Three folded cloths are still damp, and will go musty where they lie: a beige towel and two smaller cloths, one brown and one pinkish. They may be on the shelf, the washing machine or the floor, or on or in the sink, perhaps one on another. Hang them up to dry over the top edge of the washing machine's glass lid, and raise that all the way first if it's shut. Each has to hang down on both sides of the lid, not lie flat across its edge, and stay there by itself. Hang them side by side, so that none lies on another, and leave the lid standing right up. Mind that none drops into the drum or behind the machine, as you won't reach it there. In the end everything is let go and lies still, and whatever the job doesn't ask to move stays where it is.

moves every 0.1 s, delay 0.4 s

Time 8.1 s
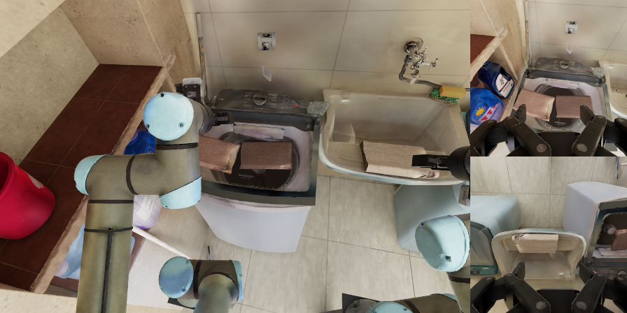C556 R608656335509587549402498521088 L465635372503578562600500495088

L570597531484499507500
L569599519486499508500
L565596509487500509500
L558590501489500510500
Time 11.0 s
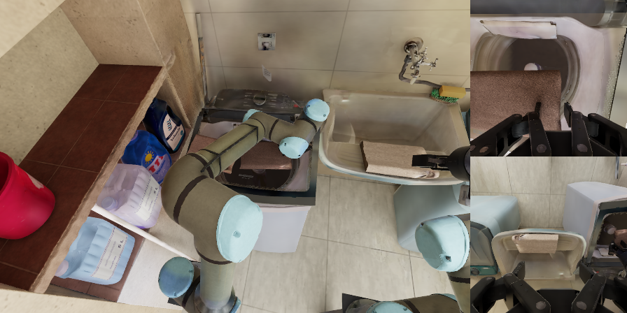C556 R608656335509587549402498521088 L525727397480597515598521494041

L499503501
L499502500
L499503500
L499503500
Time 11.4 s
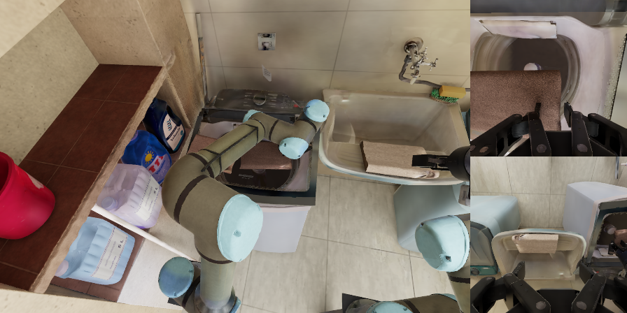C556 R608656335509587549402498521088 L525728397480597515598521494041

L500503501
L500503501
L500503501
L500500500
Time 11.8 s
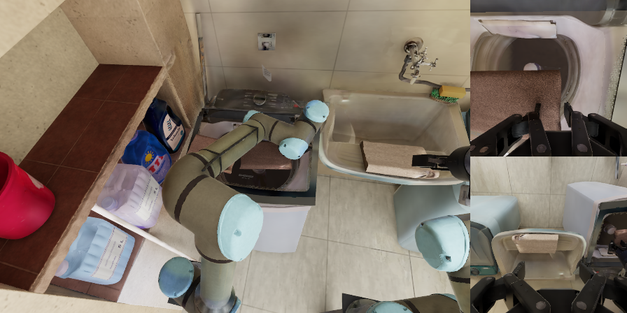C556 R608656335509587549402498521088 L525728398480597515598521494041

hold
hold
L500498500
L500497500
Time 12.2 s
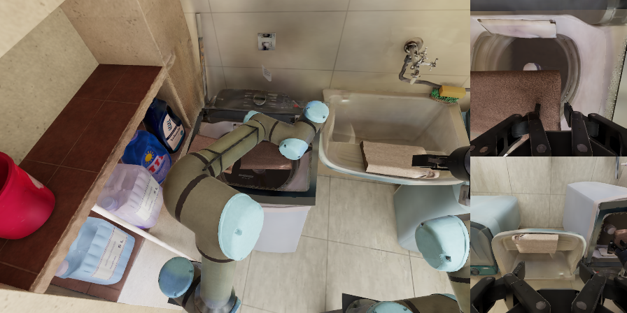C556 R608656335509587549402498521088 L525729398480597515598521494041

L501496500
L501497501
L501497501500500500460
L500499501500500500460
L500499501500500500461
L500500500500500500476
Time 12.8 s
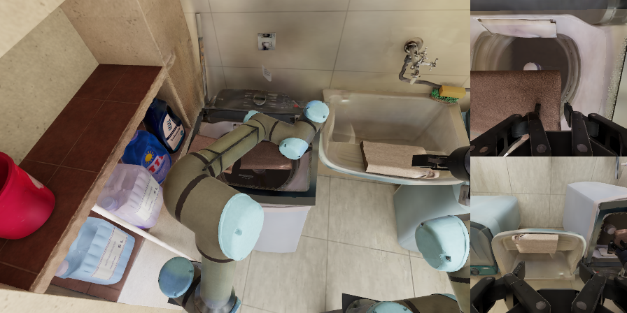C556 R608656335509587549402498521088 L525729398480597515598521494041

L499500500500500500490
L499500500500500500490
L499500500500500500490
hold
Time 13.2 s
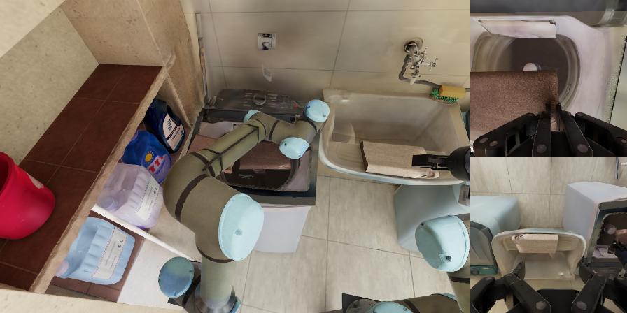C556 R608656335509587549402498521088 L526728398480597515598521494010

hold
hold
hold
hold
L500501500
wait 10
L495477501498500504490
L490453502497501508490
L488434504496501511490
L489435503497501511490
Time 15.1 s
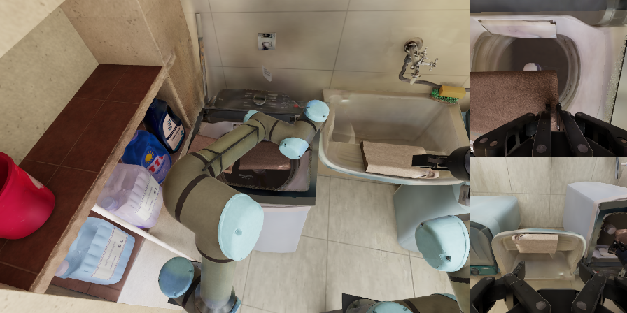C556 R608656335509587549402498521088 L525728398480597515598521494010

L488437503496501511490
L485440503496501511490
L481441504496501510490
L477442505497501510490
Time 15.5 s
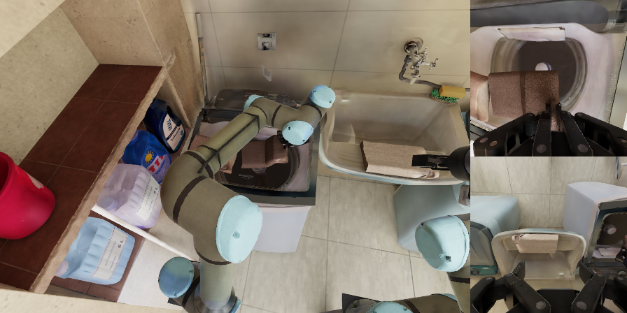C556 R608656335509587549402498521088 L521712398470595511595531492010

L472445506499501509490
L469447506500501509490
L464450507502501508490
L461449507502502508490
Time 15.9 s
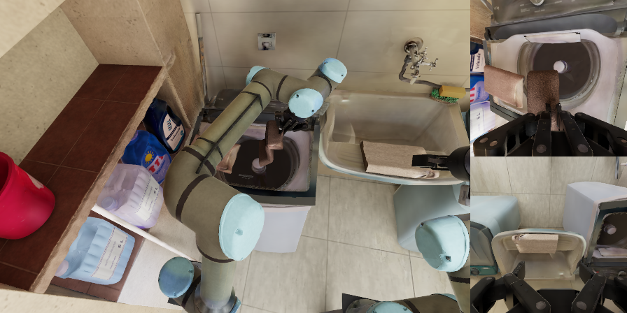C556 R608656335509587549402498521088 L515690399458590506590543489010

L457451508502502508490
L457451508502502508490
L456452508502501508490
L456452508502501508490
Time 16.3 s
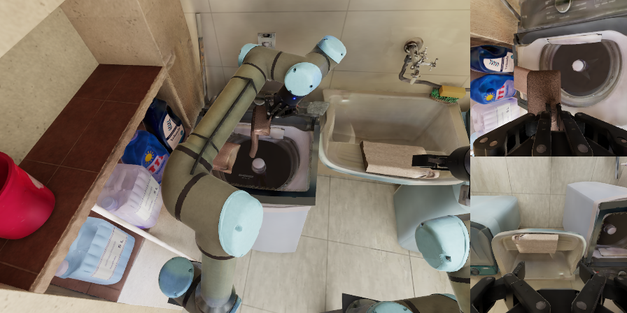C556 R608656335509587549402498521088 L503671401448585507584553488010

L456452508502501508490
L456452508502502508490
L456451507502502508490
L455451508502502508490
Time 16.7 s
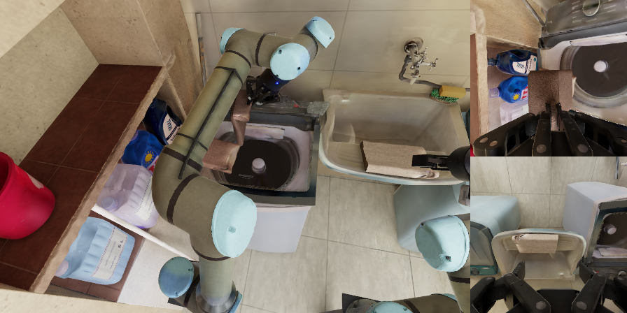C556 R608656335509587549402498521088 L487653404439579509578561488010

L456451508502501508490
L456452508502501508490
L456452507502501508490
L456453507501502508490
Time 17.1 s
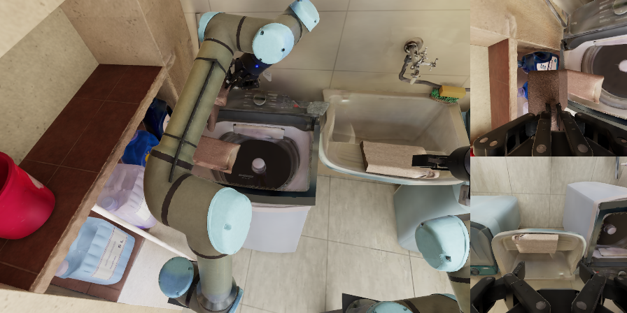C556 R608656335509587549402498521088 L471636407432572512571570487010

L456451507501502508490
L456452507502502508490
L472469505502501505490
L488486502
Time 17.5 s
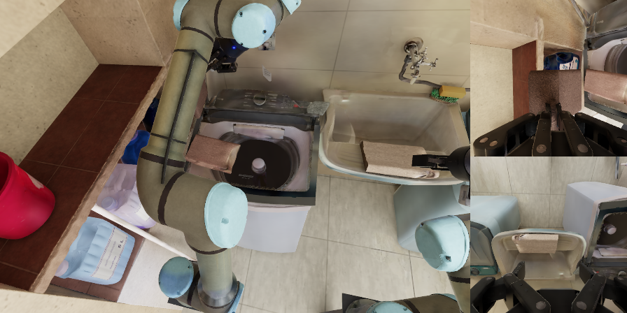C556 R608656335509587549402498521088 L454619409425564515563577487010

hold
hold
hold
hold
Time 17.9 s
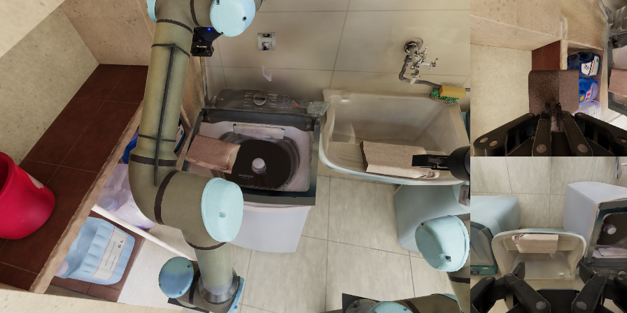C556 R608656335509587549402498521088 L441604411420557517556582487010

hold
hold
hold
hold
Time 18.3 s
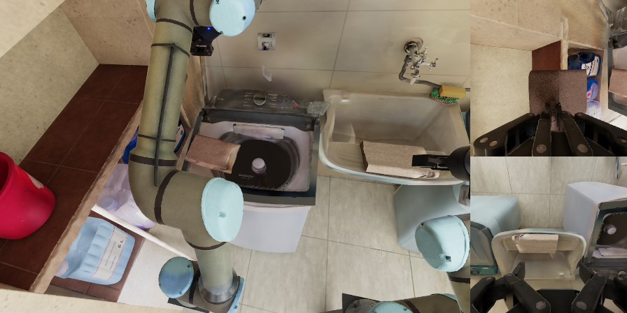C556 R608656335509587549402498521088 L441604411420557517556582488010

hold
hold
hold
hold
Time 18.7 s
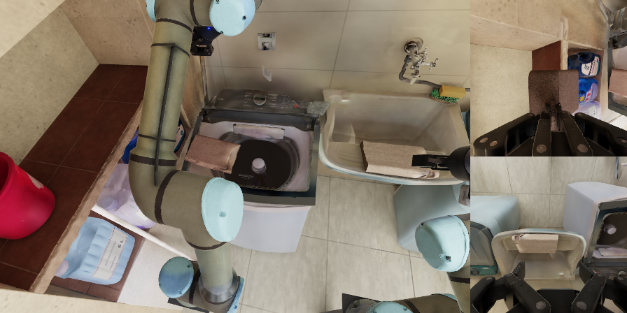C556 R608656335509587549402498521088 L441604412420558517556582488010

hold
hold
hold
hold
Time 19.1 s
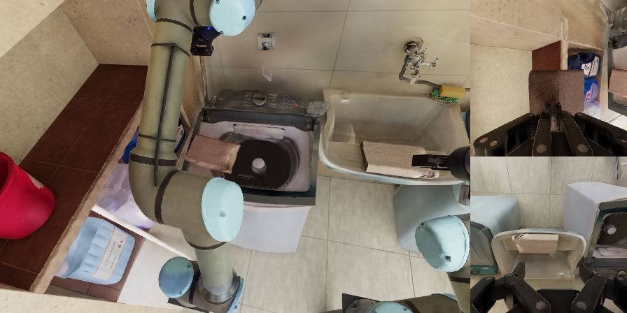C556 R608656335509587549402498521088 L441604412420558517556582488010

hold
hold
hold
hold
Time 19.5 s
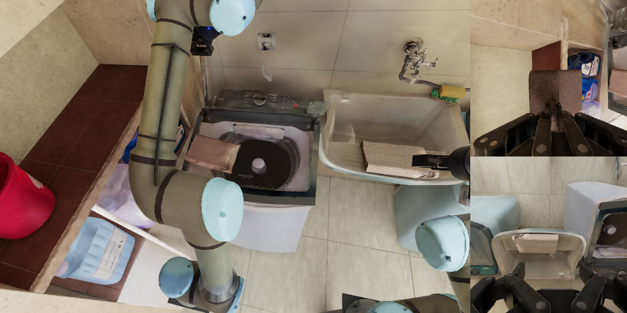C556 R608656335509587549402498521088 L441604412420558517556582488010

hold
hold
hold
hold
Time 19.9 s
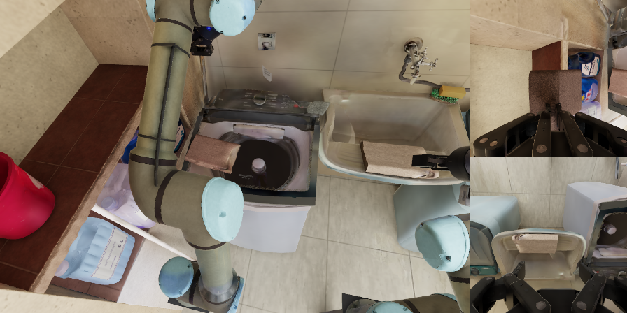C556 R608656335509587549402498521088 L441604412420558517556582488010

hold
hold
hold
hold
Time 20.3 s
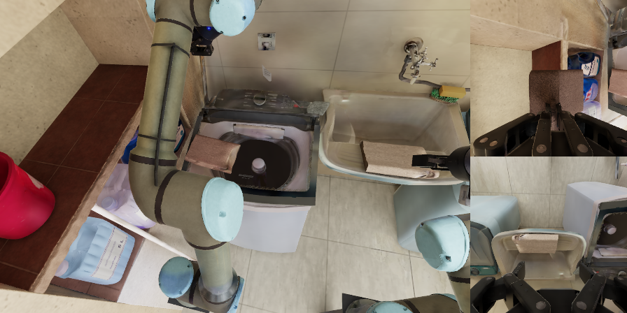C556 R608656335509587549402498521088 L441604412420558517556582488010

hold
hold
hold
hold
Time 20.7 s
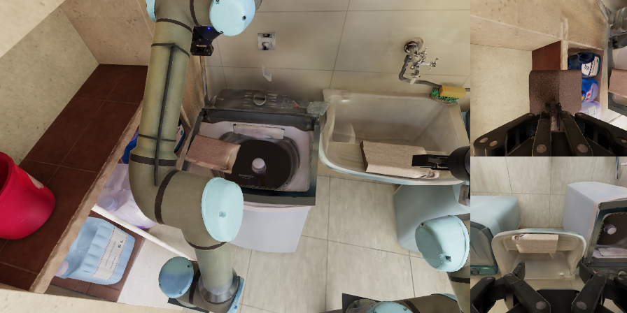C556 R608656335509587549402498521088 L441604412420558517556582488010

hold
L498501502
L493503506
L485507513499499499490
L475509520499499498490
L467511526499498497490
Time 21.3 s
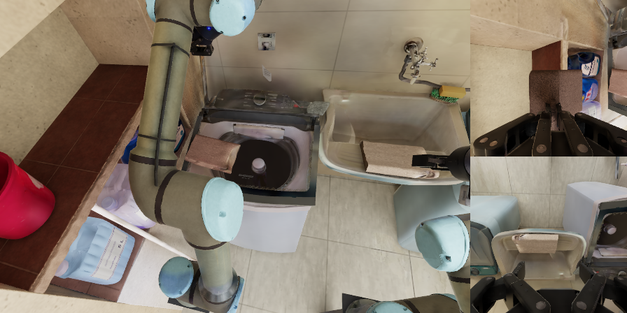C556 R608656335509587549402498521088 L441604412420558517556582488010

L458514531499499497490
L450515533
L441517534500500498490
L433514532
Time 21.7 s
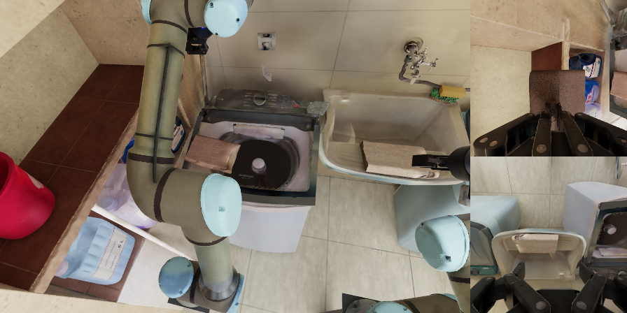C556 R608656335509587549402498521088 L435607417421559516558581488010

L426514529501500498490
L421513526
L417512521501500501490
L414510515502500503490
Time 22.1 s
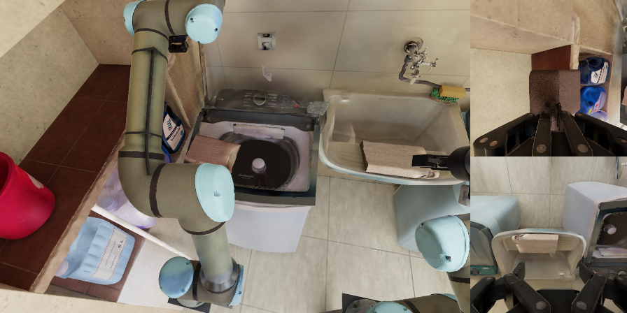C556 R608656335509587549402498521088 L416612430423561516560579488010

L414511509501500504490
L416507502501501504490
L420505497500501505490
L425505492500501505490
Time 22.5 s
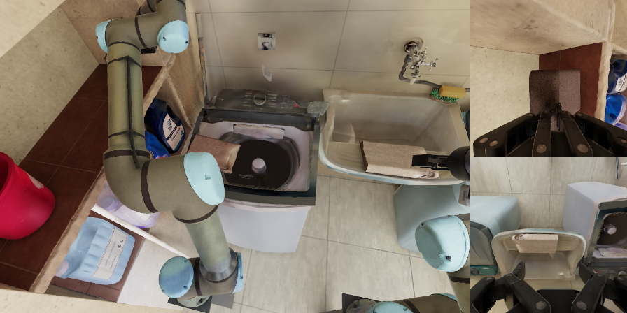C556 R608656335509587549402498521088 L387617439423561517560579489010

L433502489500500506490
L443501487500500506490
L454501487500499505490
L466501489499499503490
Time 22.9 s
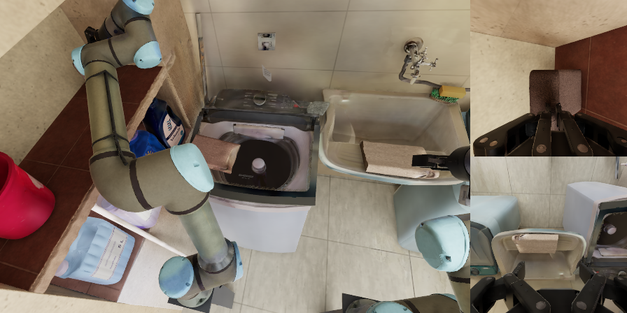C556 R608656335509587549402498521088 L357620440420557518556582489010

L479500492
L490500496
L497501499
hold
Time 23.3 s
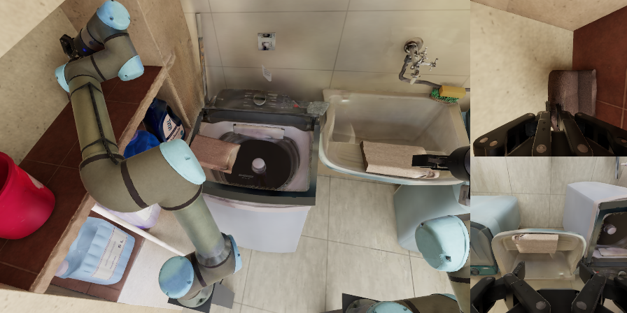C556 R608656335509587549402498521088 L337620436416551518550586490010

hold
hold
L504504498
L509507497
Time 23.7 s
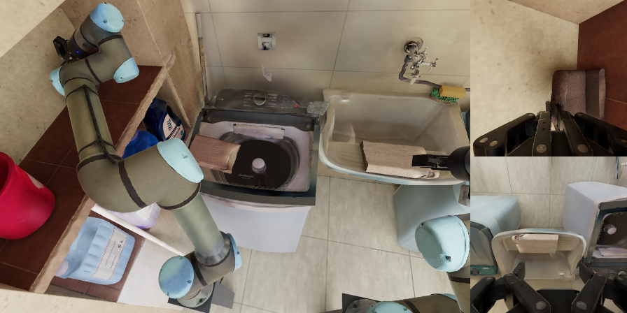C556 R608656335509587549402498521088 L333620435415550517549586489010

L514509496500501499490
L514508496500501498490
L514508496
L514509496500500498490
L513507496
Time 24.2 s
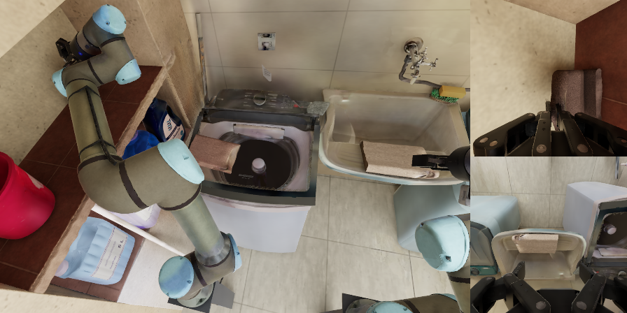C556 R608656335509587549402498521088 L335622434416551517549586489010

L513507496499500497490
L514507496499500496490
L515507496499500495490
L515505496500500496490
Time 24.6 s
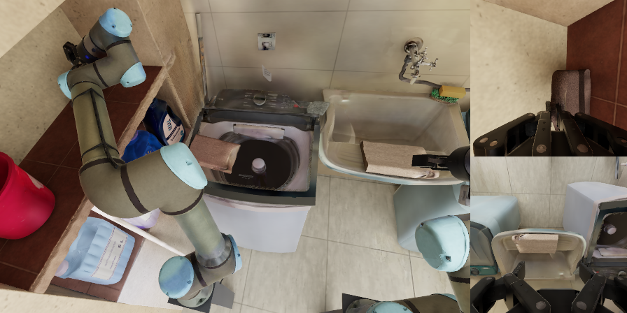C556 R608656335509587549402498521088 L340625433417553518551585489010

L515507496499500496490
L515508496499500496490
L513507497499500496490
L513506497499500496490
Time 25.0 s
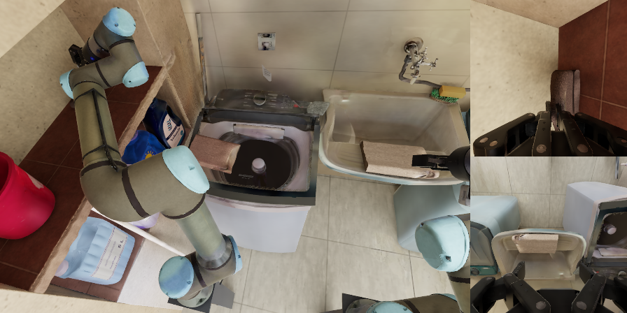C556 R608656335509587549402498521088 L344628432419557517555582488010

L514506496499500495490
L516506496499500495490
L516506496499500495490
L516506497499500496490
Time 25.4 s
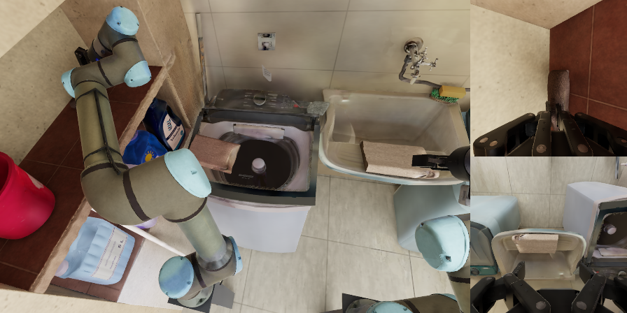C556 R608656335509587549402498521088 L349631431422561516560579487010

L515505496500500496490
L513505497500500496490
L513507496499500495490
L513508497498500494490
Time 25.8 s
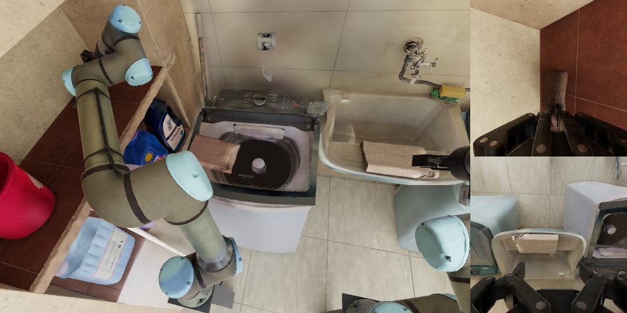C556 R608656335509587549402498521088 L355634430426566515564575486010

L515507496499501494490
L515507497499501494490
L515508496499500494490
L514509497499500493490
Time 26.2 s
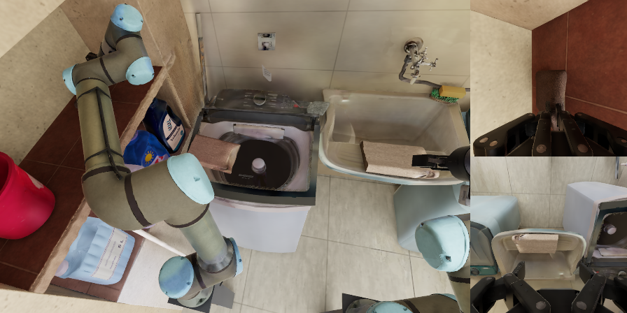C556 R608656335509587549402498521088 L359636429430570514569571485010

L512508497499500494490
L512507497499500494490
L512507496499500494490
L514508497499500494490
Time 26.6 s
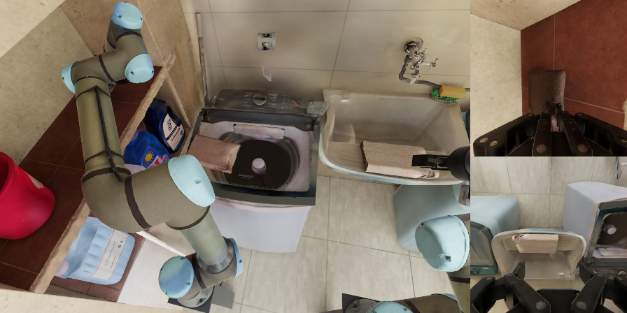C556 R608656335509587549402498521088 L364639427436576513574565484010

L514508496499500494490
L514509496498500493490
L514509497498500493490
L509505498499500495490
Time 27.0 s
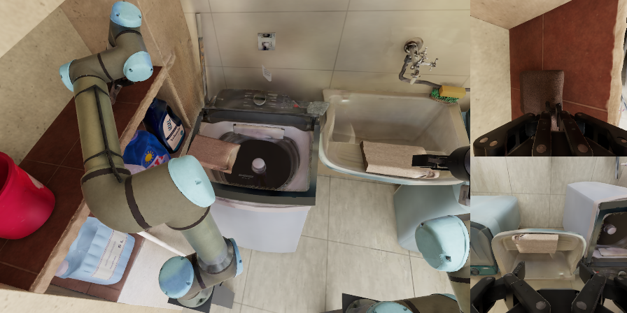C556 R608656335509587549402498521088 L369642427442581512579559483010

L509507498499500495490
L510508498499500494490
L512509497499500493490
L510507497499500493490
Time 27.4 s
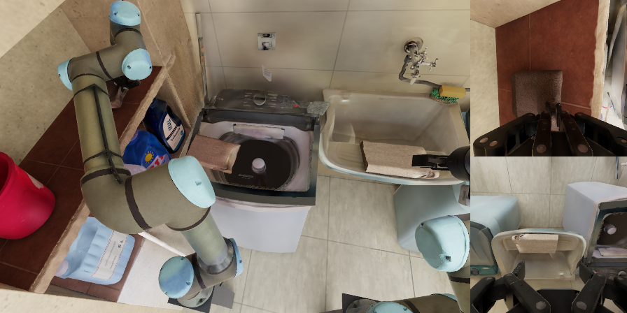C556 R608656335509587549402498521088 L374645425449585511583552482010

L509507497499500494490
L508505497499500495490
L507506498499500495490
L504504498499500497490
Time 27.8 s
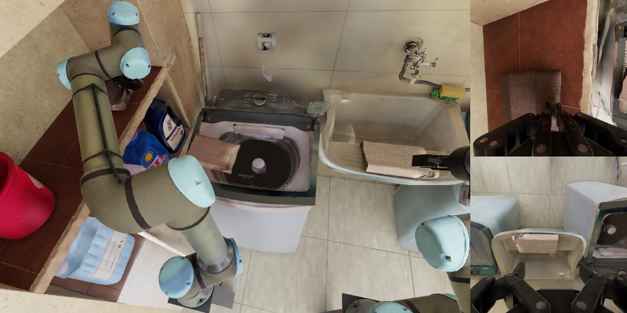C556 R608656335509587549402498521088 L378649425456589509587545481010

L504503499499500497490
L505503499499500497490
L507504499499500496490
L505503498499499496490
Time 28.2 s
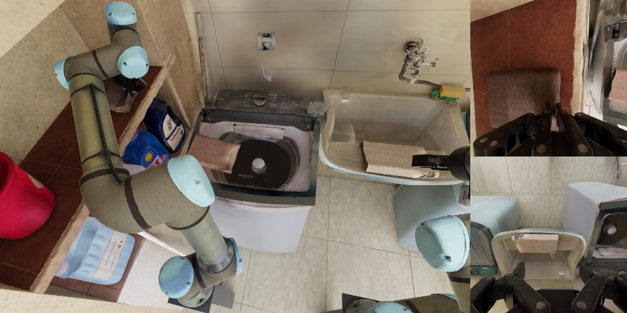C556 R608656335509587549402498521088 L381651424462592508590539480010

L505503499499500497490
L504502499499500497490
L504503499
L504503499500500497490
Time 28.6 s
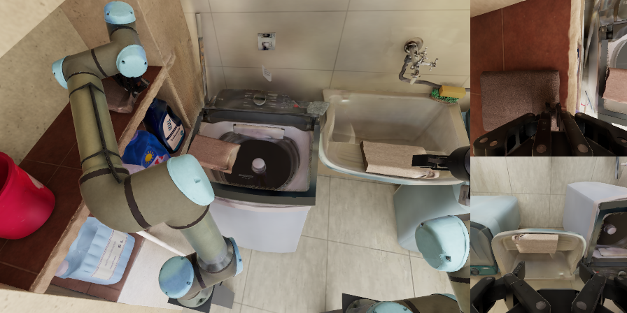C556 R608656335509587549402498521088 L383652424466594507591535480010

L503502499
L503501499500500498490
L503501498499500499490
L503501498499500498490
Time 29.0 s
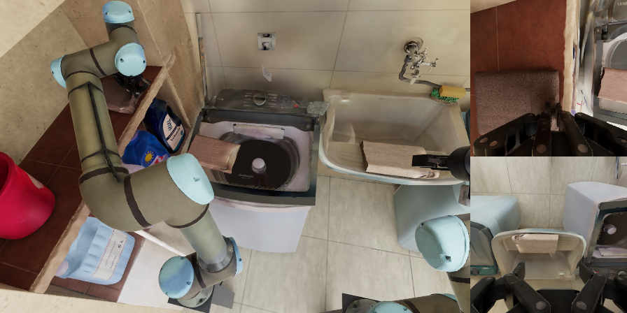C556 R608656335509587549402498521088 L384653423469595506592532479010

L503501499
L503501500500500498490
L502502500
L503502499500500498490
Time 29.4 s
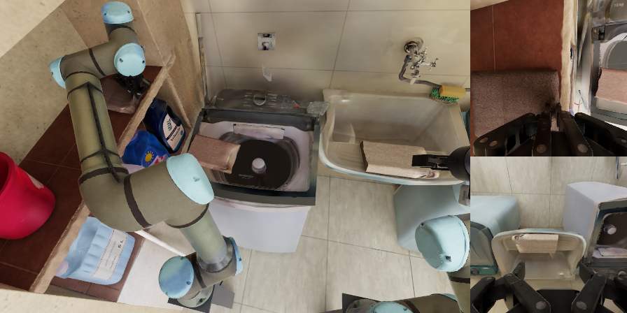C556 R608656335509587549402498521088 L385653423471595506593530479010

L502502499
L502502499499500498490
L502502498
L503501499499500498490
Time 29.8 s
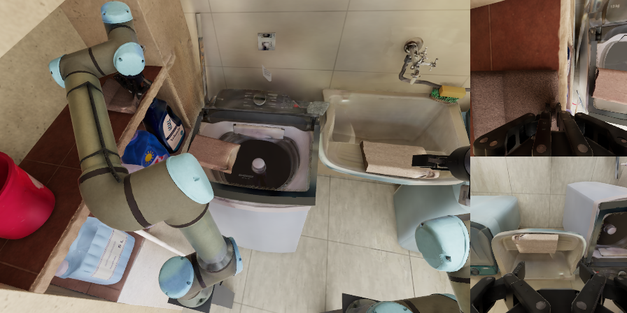C556 R608656335509587549402498521088 L386653423473596506594528479010

L502501499
hold
hold
hold
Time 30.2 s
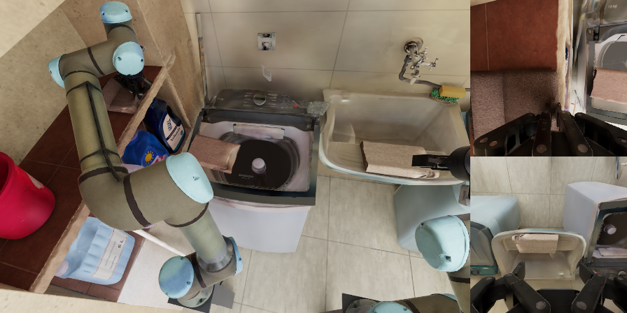C556 R608656335509587549402498521088 L387654423474597505594526479010

L499501500500500500532
L499501500500500500532
L500501500500500500532
L500500500500500500520
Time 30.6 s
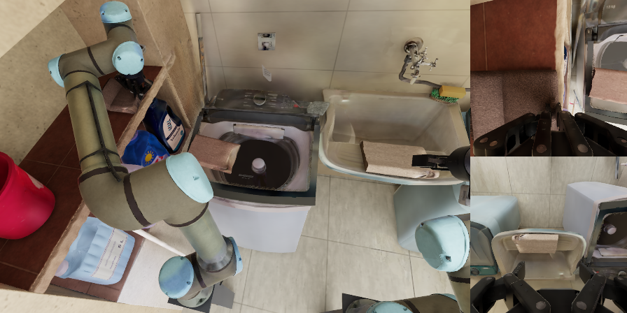C556 R608656335509587549402498521088 L387654423475597505594525479010

L500500500500500500508
hold
hold
hold
